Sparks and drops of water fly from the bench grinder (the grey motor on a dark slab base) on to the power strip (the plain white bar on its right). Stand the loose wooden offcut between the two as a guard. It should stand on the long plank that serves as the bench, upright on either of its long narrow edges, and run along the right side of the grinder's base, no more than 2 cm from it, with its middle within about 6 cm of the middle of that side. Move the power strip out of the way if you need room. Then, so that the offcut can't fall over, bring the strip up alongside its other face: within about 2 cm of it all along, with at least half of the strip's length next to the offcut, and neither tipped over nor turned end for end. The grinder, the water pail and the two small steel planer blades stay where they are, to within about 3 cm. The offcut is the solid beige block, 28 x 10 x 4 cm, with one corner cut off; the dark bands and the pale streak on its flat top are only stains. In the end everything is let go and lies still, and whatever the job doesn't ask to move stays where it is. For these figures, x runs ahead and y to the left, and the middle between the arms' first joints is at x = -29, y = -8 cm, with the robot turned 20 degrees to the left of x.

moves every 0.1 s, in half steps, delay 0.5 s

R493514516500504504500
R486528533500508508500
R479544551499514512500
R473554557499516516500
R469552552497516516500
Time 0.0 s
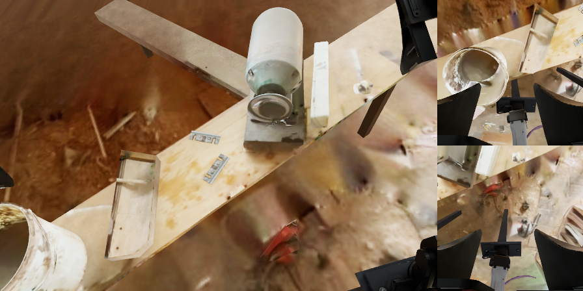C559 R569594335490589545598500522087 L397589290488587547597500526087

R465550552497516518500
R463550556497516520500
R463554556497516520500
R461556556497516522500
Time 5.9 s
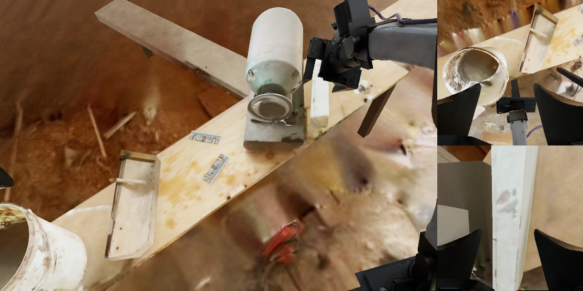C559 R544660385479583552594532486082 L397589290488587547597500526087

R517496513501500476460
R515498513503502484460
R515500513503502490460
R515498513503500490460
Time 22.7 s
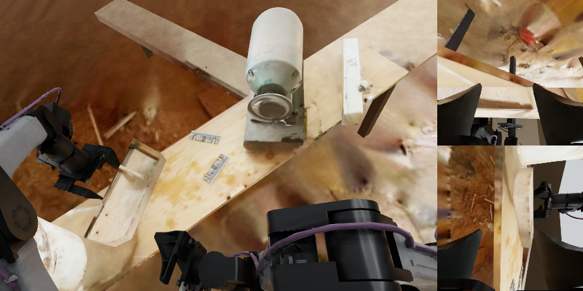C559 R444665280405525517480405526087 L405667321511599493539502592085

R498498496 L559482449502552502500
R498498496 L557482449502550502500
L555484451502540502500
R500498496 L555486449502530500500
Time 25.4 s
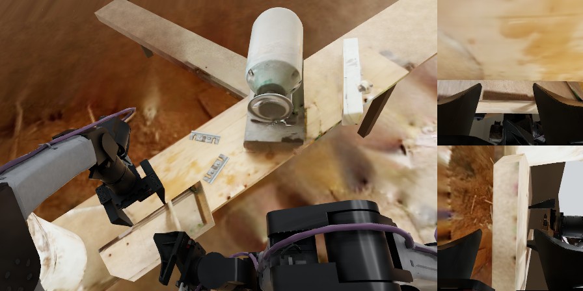C559 R444665279404524516480406526087 L433665300505599490582501557085

L504498496
L504498498
L504498498
L504498498
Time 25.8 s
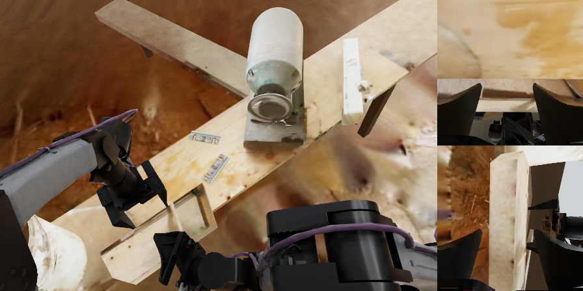C559 R444665279404524516480406526087 L434664299505600492582501557085

L504498498
L504498498
L504498498
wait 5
R500498500500500500460 L483496523
R500494500500500500460 L465490548
R500492500500500500460 L463490556
R500486502500500500460 L453478557510504507500
R500480500500500500460 L448460543511506513500
R500476502500500500460 L441440545519508515500
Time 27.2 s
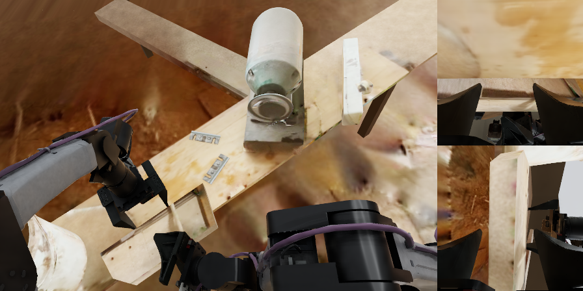C559 R444665279404524516480406526078 L435664299506599491582500557085

R498480502500500500460 L446450543519508515500
R500482502498500500460 L444436537523508519500
R500480502498500500460 L442424533525510521500
R500476502498500500460 L438410533529510524500
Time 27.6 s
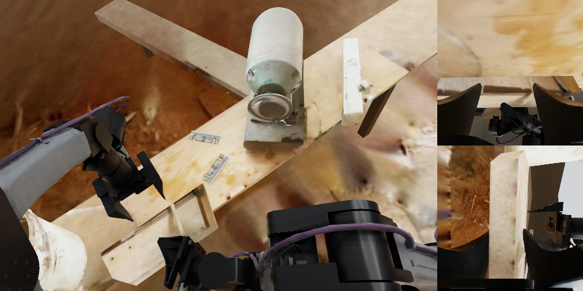C559 R444664279404524516480405526048 L433659303508599492582498557085

R500478500498500500460 L442424535527506522500
R500480500498500500460 L442424531527506524500
R500482502500500502460 L440422527525506523500
R500480500500500502461 L436408529527508526500
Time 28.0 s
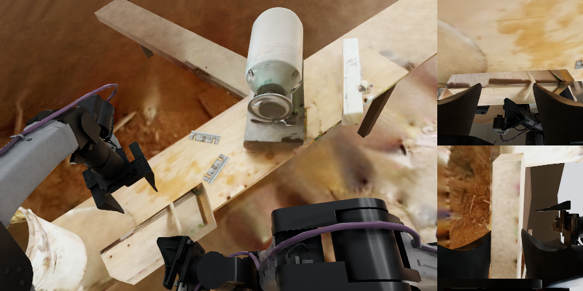C559 R444662279404524516480405525043 L430652306506600497584497554085

R500482500 L440422531525506523500
R498472508498502502490 L440420529527506524500
R495466514496502500490 L439418525525506525500
R495458520496504500490 L435406524527506526500
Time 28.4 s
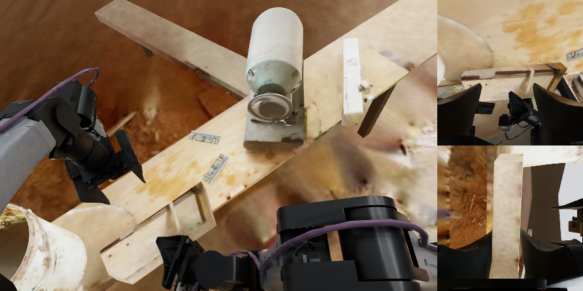C559 R444661279405525516479406526040 L427640307501600508587495550085

R516440541494516502490 L436406527529506526500
R535424560494528504490 L439412523527504526500
R556416569496538506490 L449442517517502521500
R564408576501546510490 L455464516511500519500
